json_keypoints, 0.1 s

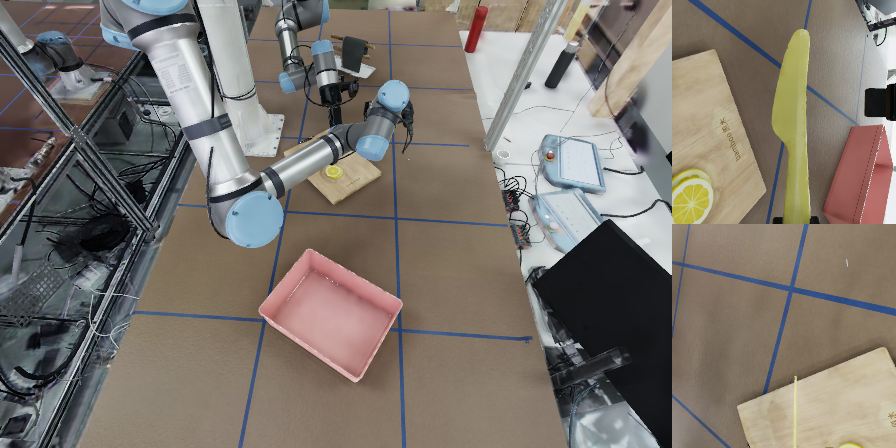R 479 -211 228, -16 55 -82, 23 -79 -57, 36. L 378 -192 182, 24 -76 -60, 18 -57 80, 21. Camera 434 -1137 996, -4 57 -82, 100 7 0
{"right": {"points": [497.8, -276.4, 326.6, 472.2, -188.7, 244.0, 485.1, -232.7, 212.2]}, "left": {"points": [349.5, -100.5, 254.1, 381.4, -203.9, 198.4, 374.1, -180.5, 165.8]}}

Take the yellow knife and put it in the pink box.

{"right": {"points": [497.7, -270.9, 324.4, 471.9, -183.1, 241.8, 484.9, -227.5, 209.8]}, "left": {"points": [352.8, -95.7, 253.2, 382.6, -195.5, 192.7, 379.7, -184.4, 176.3]}}
